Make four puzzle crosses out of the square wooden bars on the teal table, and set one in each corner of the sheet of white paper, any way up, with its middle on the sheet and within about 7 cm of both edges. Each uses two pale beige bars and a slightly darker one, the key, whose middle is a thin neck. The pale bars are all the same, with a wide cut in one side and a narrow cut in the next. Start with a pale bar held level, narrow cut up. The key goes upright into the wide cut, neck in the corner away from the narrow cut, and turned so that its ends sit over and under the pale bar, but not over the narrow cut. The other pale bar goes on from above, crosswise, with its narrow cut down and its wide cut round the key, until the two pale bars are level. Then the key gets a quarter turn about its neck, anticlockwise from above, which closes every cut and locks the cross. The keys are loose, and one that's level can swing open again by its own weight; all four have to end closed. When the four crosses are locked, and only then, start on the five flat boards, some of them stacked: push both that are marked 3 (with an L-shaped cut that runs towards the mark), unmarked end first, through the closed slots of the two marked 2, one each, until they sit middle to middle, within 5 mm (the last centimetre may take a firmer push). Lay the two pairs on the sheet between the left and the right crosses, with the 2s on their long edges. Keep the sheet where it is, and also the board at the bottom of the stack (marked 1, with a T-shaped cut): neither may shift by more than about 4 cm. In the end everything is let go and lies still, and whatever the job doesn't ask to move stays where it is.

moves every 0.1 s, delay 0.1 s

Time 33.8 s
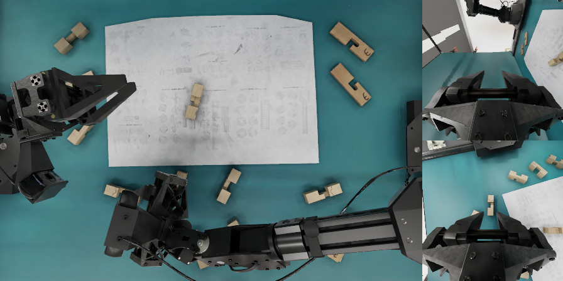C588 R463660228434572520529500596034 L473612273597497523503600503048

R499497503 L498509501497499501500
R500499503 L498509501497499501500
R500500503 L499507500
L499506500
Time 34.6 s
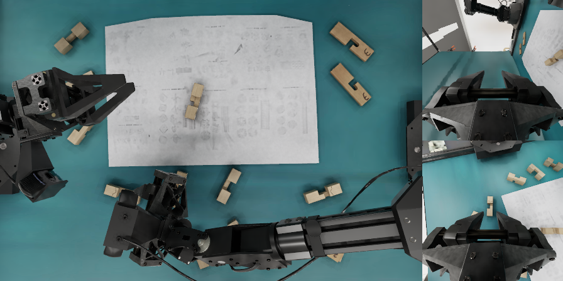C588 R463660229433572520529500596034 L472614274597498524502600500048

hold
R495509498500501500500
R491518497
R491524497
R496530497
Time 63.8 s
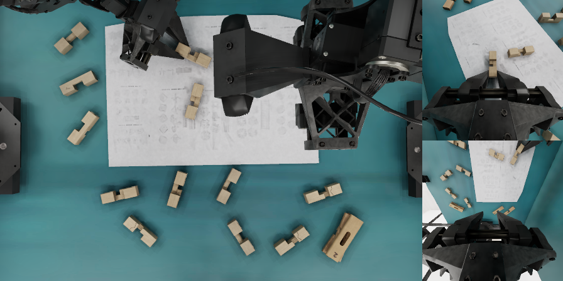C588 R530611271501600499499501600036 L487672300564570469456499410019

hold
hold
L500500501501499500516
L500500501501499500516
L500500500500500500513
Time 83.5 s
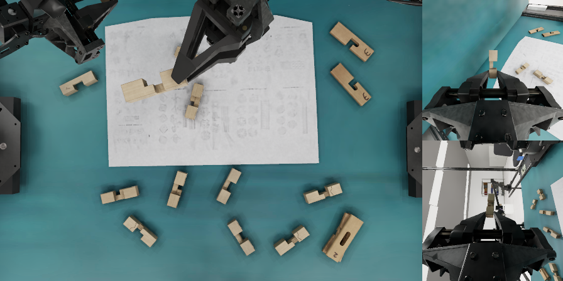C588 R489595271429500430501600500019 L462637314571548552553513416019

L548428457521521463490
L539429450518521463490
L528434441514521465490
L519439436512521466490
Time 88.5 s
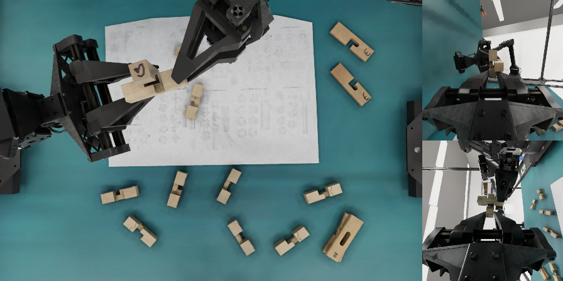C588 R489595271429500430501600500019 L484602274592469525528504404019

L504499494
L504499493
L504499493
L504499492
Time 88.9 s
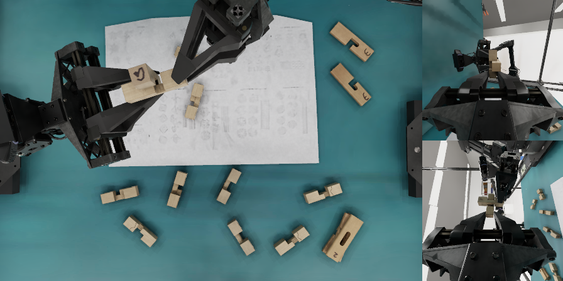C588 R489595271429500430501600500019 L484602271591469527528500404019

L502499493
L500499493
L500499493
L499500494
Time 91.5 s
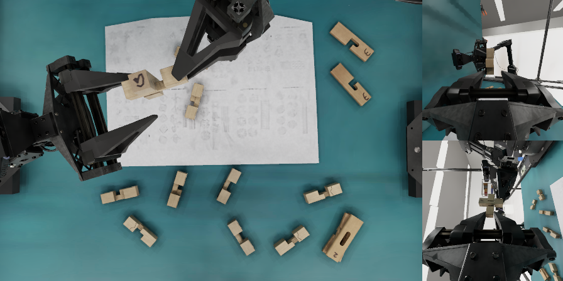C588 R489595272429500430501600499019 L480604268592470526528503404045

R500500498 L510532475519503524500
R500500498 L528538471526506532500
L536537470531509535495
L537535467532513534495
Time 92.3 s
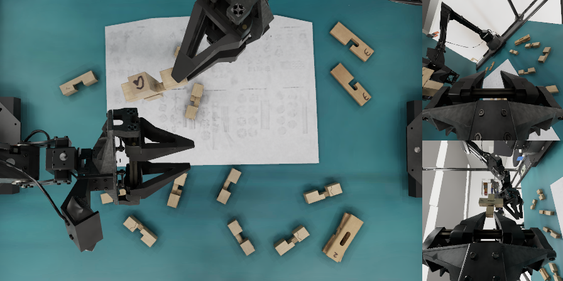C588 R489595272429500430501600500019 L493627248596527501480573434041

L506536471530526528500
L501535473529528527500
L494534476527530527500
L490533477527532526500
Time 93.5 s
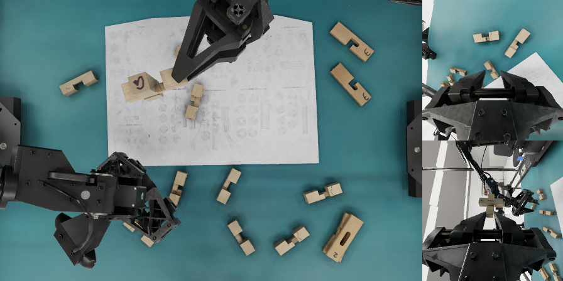C588 R489595272429500430501600499019 L474660231512598486439519577041

L464501500503536527500
L468497500501532525500
L481497499500519516500
L492498498500508507500
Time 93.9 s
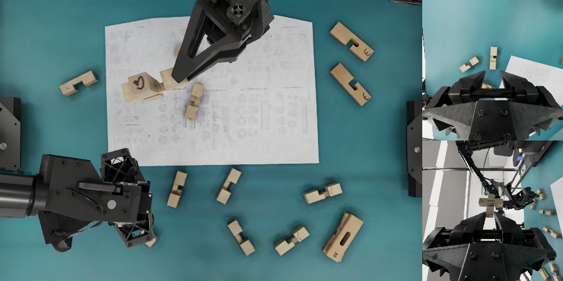C588 R489595271429500430501600499019 L461661232476597494478500597041

L499499498
L500499497
L500499497
L500499497
L501499498
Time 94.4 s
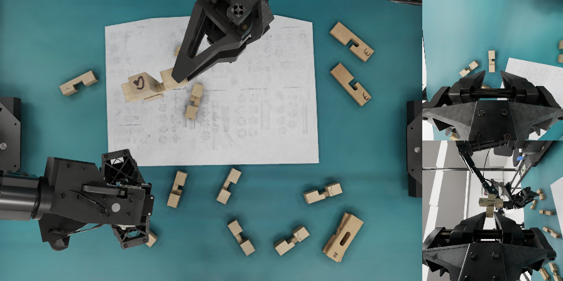C588 R489595271429500430501600499019 L460661232475597495479500598041

hold
hold
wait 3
L501509499
L502518499500499501500
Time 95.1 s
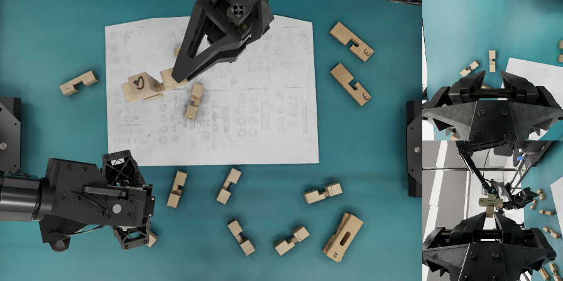C588 R489595271429500430501600499019 L460661231474596495479500598041

L501523499
L500523500
L498521500
L496520500
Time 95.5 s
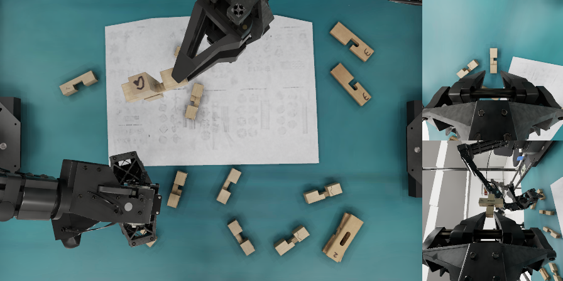C588 R489595271429500430501600499019 L462668231474596494479500598041

L496516501
L495512501
L495508501
L495506501
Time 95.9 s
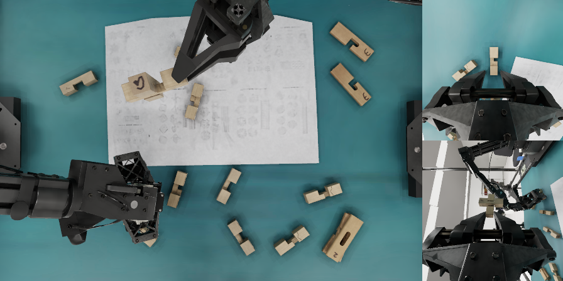C588 R489595271429500430501600499019 L462672231474597494478500598041

L495504501
L495504501
L495503501
L495503501
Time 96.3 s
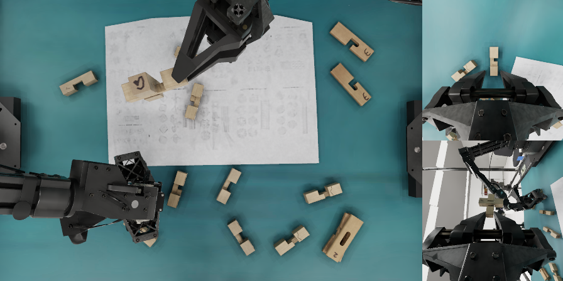C588 R489595271429500430501600499019 L462673231474596494478500598041

L496502501
hold
hold
hold
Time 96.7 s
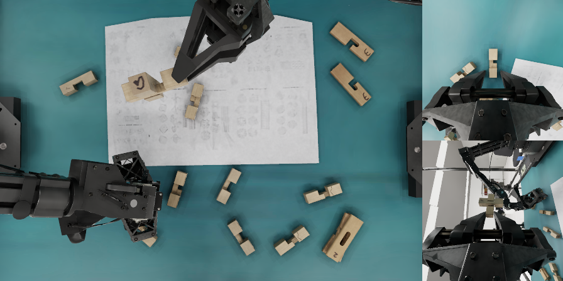C588 R489595271429500430501600499019 L461673231474596494478500598041

hold
L500499500500500499460
L500499500500500499460
L500500500500500500473
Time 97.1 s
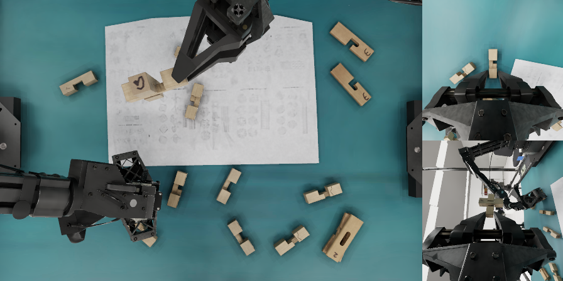C588 R489595271429500430501600499019 L461673231474596494478500598019

L501499500500500500482
L501499500500500500482
L500499500500500500482
L503478504501497497490
L505458508502495495490
L511448529506482484490
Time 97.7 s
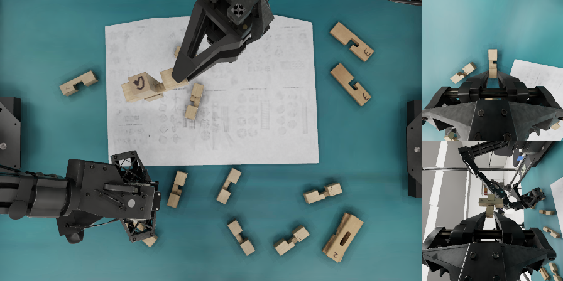C588 R489595271429500430501600499019 L460668231475597495477499597019

L518448549510470474490
L517456563510463468490
L513462566509462466490
L509463566507463465490
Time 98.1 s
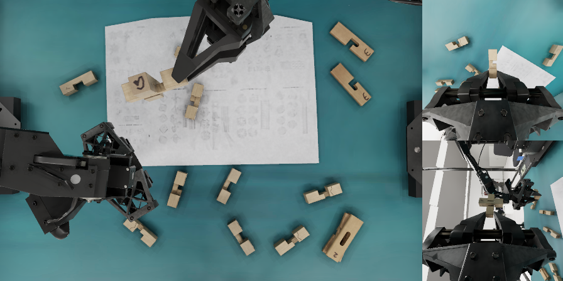C588 R489595271429500430501600499019 L466654247504600500445502584019

L507462567506463464490
L502459571504463464490
L498456573503464463490
L490452574503465464490
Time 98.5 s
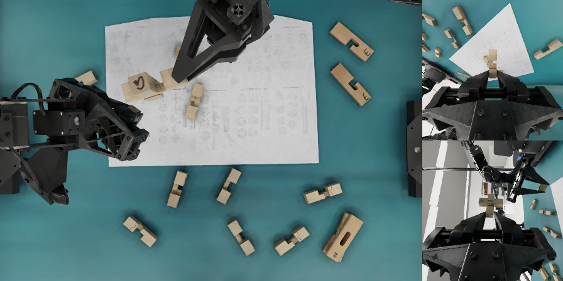C588 R489595271429500430501600499019 L468638273546587519418534547019

L484450574503466464490
L476448570504468465490
L469447567505469466490
L461446562506471467490
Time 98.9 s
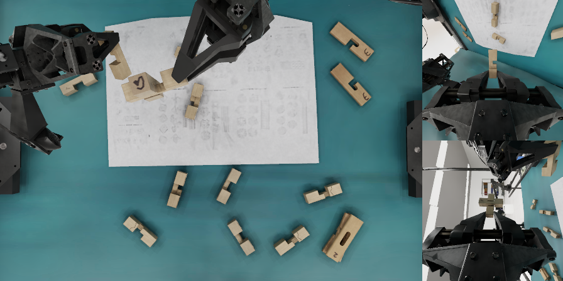C588 R489595271429500430501600499019 L463622296564565541425563518019

L456446557507473468490
L450445550509475469490
L445445544510476470490
L441444534512478470490
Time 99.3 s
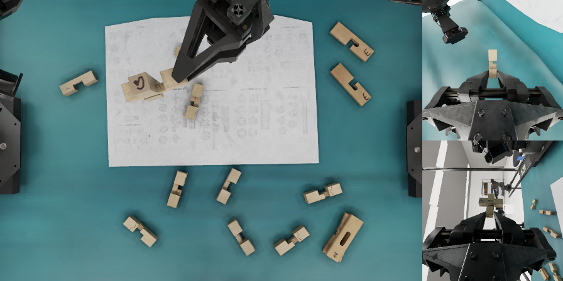C588 R489595271429500430501600499019 L447603315566535567451587503019

L438442527513479470490
L442436512516485467490
L447432500518491466490
L493442484513511472490
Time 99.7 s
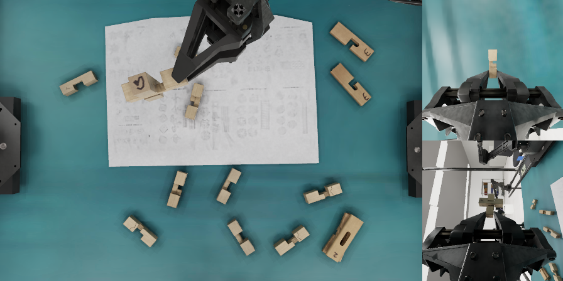C588 R489595271429500430501600499019 L423578324553493585494599512019

L536456475508527479490
L572477469500538488490
L583488469495540493490
L584499465492538498490
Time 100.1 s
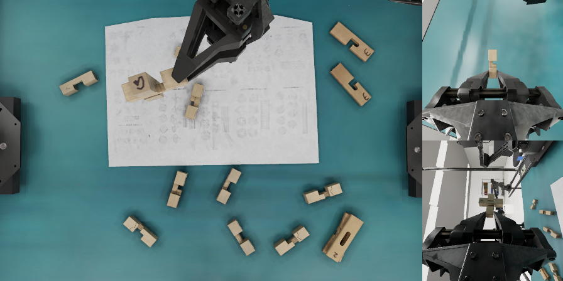C588 R489595271429500430501600499019 L439568313576478561518598513019

L582503461491536499490
L577506453491534501490
L573508448491533501490
L566512445491531502490
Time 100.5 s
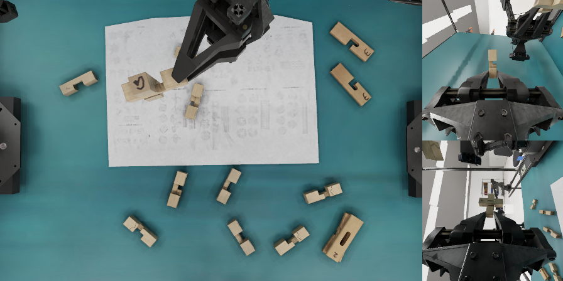C588 R489595271429500430501600499019 L463571298594484531518598498019

L561515443492529502490
L546519459494520501490
L533522476496512500490
L518514493497505499490
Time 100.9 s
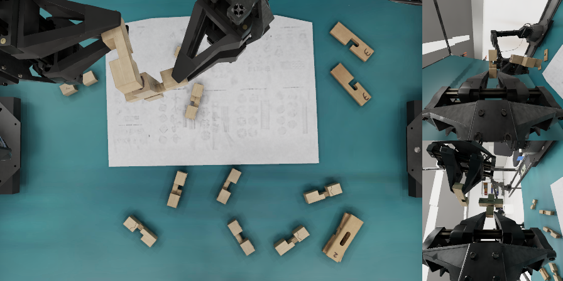C588 R489595271429500430501600499019 L482579279599489501511599487019

L509507499497502499490
L505504501497501499490
L504502501
L503502500
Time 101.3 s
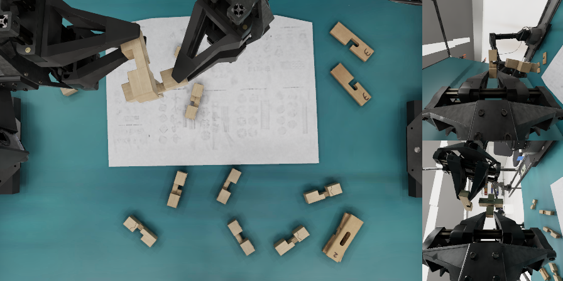C588 R489595271429500430501600499019 L483581278599488501512598486019

L503502500
L502501500
hold
hold
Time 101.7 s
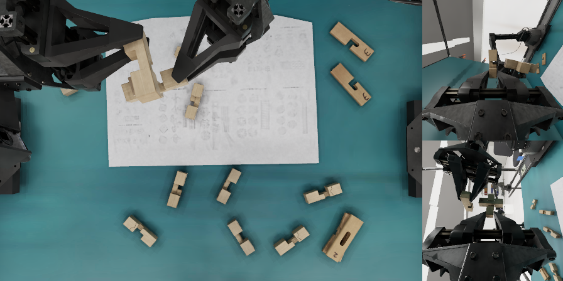C588 R489595271429500430501600499019 L484581278599488500512598485019

hold
hold
L501502500500498500490
L502504499501496500490
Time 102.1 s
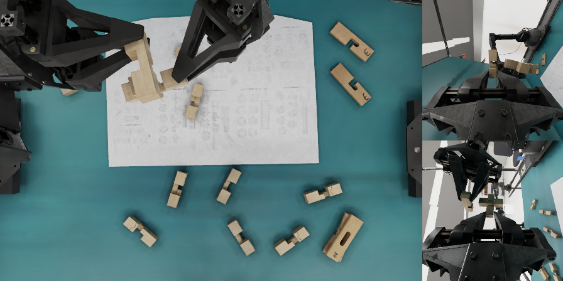C588 R489595271429500430501600499019 L484581278599488500512598484019

L502508499501497501490
L501512499
L500513501
L500512501
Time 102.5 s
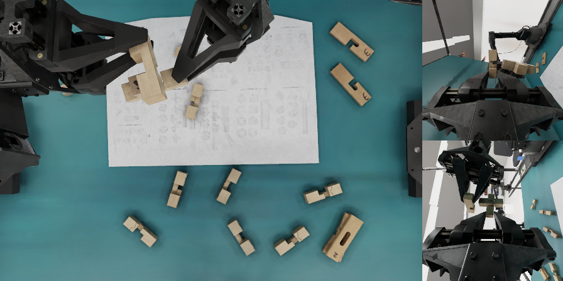C588 R489595271429500430501600499019 L484583278599488503512598485019

L500511500
L500510500
L500507499
L500505499
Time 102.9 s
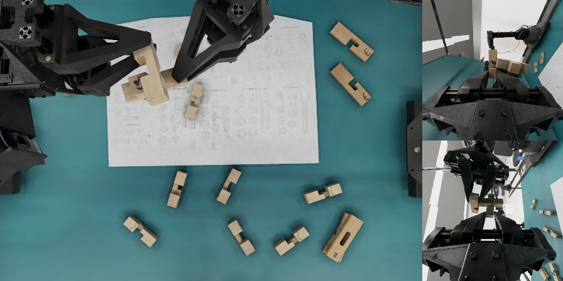C588 R489595271429500430501600500019 L485586278599488503512598484019

L501504496
L502503493
L502502491
L502502491
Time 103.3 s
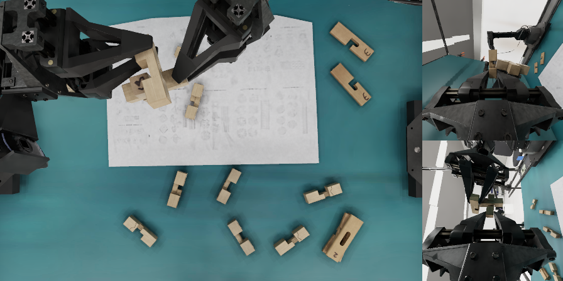C588 R489595271429500429501600500019 L485586277599488504513598484019

L501502491
L500502492
R500499502 L500503493
R500499503 L500505494
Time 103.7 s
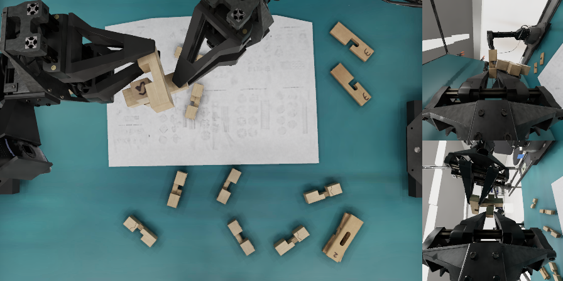C588 R489595270430501429501600500019 L485586277599488505513598484019

R500500503 L500506495503501501490
R500499503 L500507495503501501490
R500499503 L500507495505501502490
R500499502 L500508495506501504490
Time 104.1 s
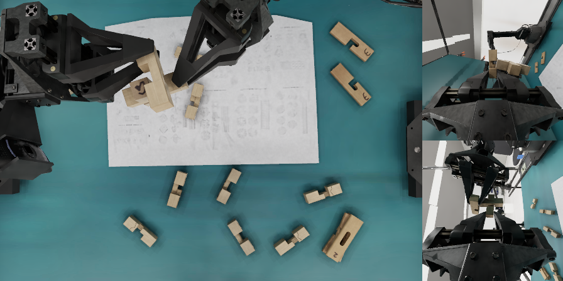C588 R489596270430501429501600500019 L485586277599487505514598486019

L501507495507501504490
R500499502 L500506496508501505490
R500498502 L500506496507501504490
R500498502 L500506496505501503490
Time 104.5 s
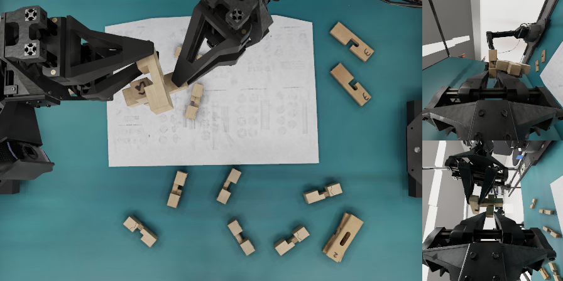C588 R489596270429501429502600500019 L485587276599488504512599490019

R500498502 L501506497503501503490
R500498502 L501506497503501503490
R500498502 L500506497503501503490
R500498502 L500507498502500502490
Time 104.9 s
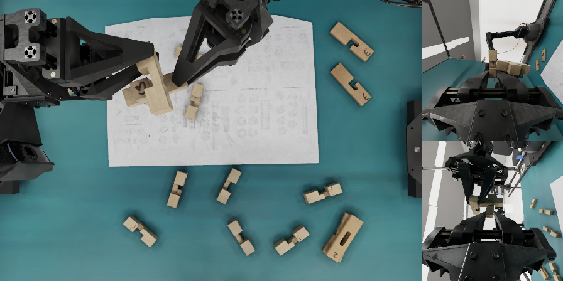C588 R489596270429501429502600500019 L485586276599489503512599492019

R500499502 L500506499
R500498501 L501507499
L501507498
L501507498
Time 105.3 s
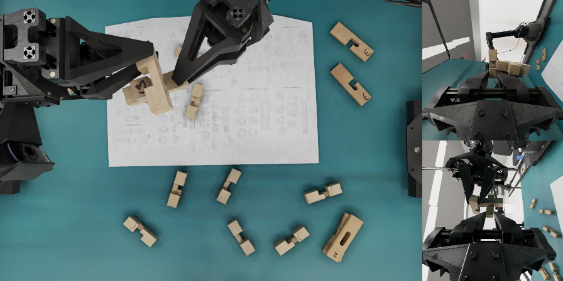C588 R489596271429501429501600500019 L485586276599489504512599493019

L500506498
L501507498
L500506498
L500501500496501500490
L500497503492502498490
L501500500493502499490
L501500498497500499490
L502500495
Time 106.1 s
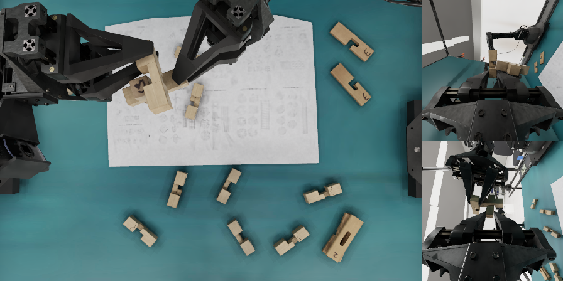C588 R489595271429500429501600499019 L485586276599488503512598487019

L502502493
L502502493
L502502493
L501504494
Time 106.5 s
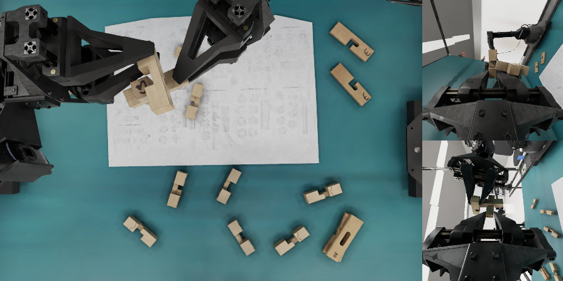C588 R489595271429500429501600499019 L485586276599488505513598486019

L501505495
L501506497501502501490
L501506498
L500506499504501502490
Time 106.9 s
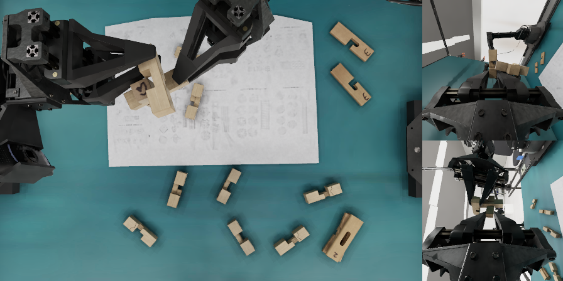C588 R489596271429500429501600500019 L486587275599488504513598487019

L500505499505500502490
L500504499506500503490
L500504499506500503490
L500503500505500503490
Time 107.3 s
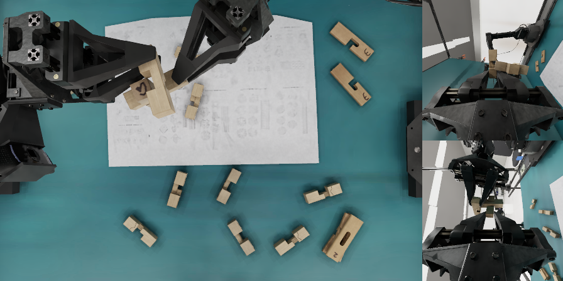C588 R489596271429501430501600500019 L486587275599489503512599492019

L500503500503500502490
L500503500
L500503500
L500503500
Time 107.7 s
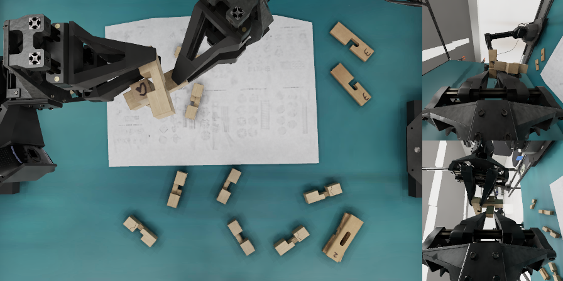C588 R489596271429501430501600500019 L486587275599489503511599495019

L500503500
L500503500
L500503500
L500503500
hold
L499501500502498503490
L498501499504495505490
L497503499505493506490
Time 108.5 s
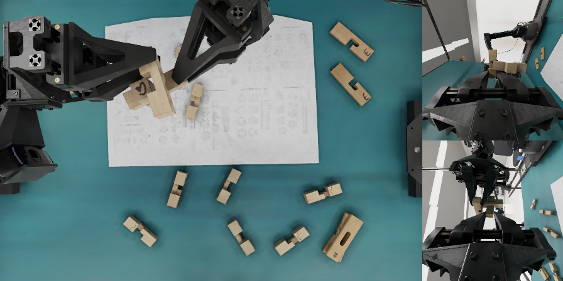C588 R489595271429500430501600499019 L485588275600491504509600497019

L496504497505492506490
L496504495500495509490
R500504499 L495499493494497510490
R500502500 L498501494490499514490
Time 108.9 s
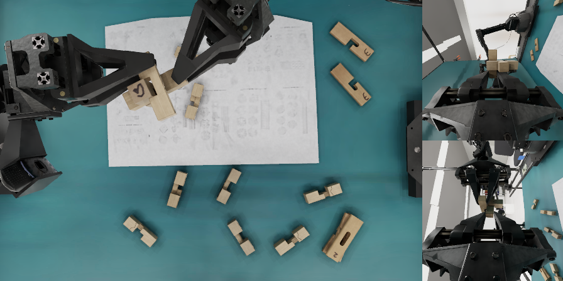C588 R489595271429500429500600499019 L484591275599502512497600503019

R500502500 L500501494491501513490
L501498498495500510490
R500502502 L501500498500501506490
R501501502 L502503498503501502490
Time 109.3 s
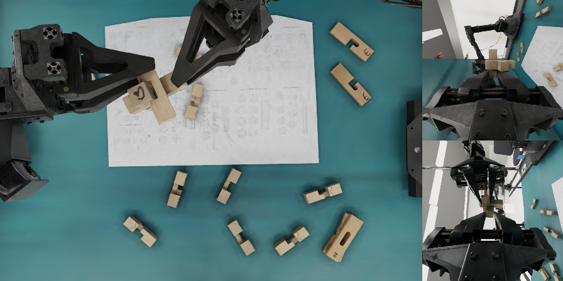C588 R489595270430500429501600500019 L484593274597519512482598490019

R501500502 L502504497
L502505498
L502505497497501500490
L502504496
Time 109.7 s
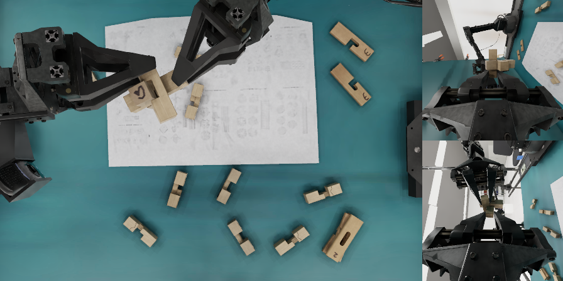C588 R489596271429501429501600500019 L484593274597519513482598495019

L501504497
L501503497
L501504497
R500498501 L501503497
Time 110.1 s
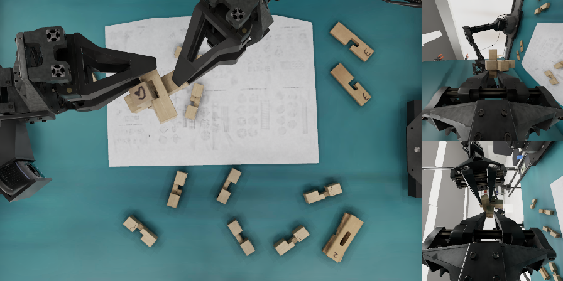C588 R489596271429501429501600500019 L484593274597519512481598494019

R500499501 L501503497
L501503497
L501503497
L501503497
L501503497
L501503497
L501503497
L502501501499499500490
L502500506499497500490
L502500508498497500490
L503501508
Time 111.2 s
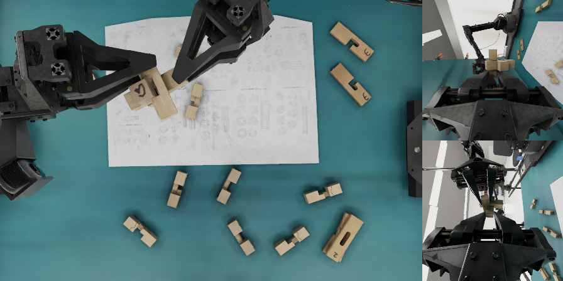C588 R489596272429500430501600499019 L484593275597519514481598494019

R500500497 L502500507499499498490
R499499496 L502500506500499497490
R499500494 L500500505502500492490
R499500492 L499501504504500487490
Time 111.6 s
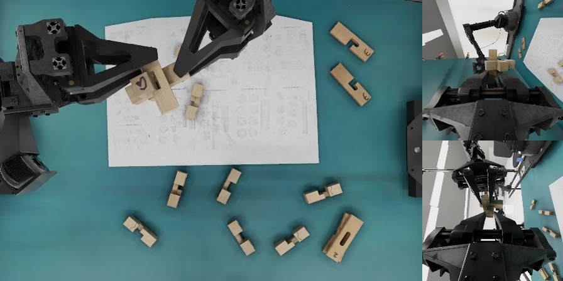C588 R490595273428500430501600499019 L484593277598517515484599497019

R499500493 L498500504504499484490
R499500494 L497501505503499484490
R499500495 L497502506501498487490
R499500495 L498503505501498490490
